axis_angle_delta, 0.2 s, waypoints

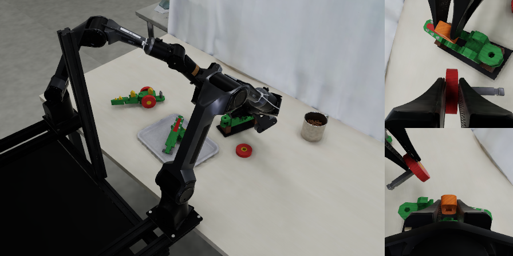R 452 -169 98, 34 70 -63, 94 -30 17, 23. L 406 -83 129, 51 -39 -76, -86 -22 -46, 14. Camera -424 -796 967, 52 52 -68, 71 -70 0

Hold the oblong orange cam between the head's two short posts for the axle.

right position: 0.4 -0.4 0.2; rotation: -0.18 -0.93 -0.31 2.5; gripper: 0.0
left position: 0.0 0.1 0.1; rotation: -0.32 0.72 0.62 0.7; gripper: 0.0
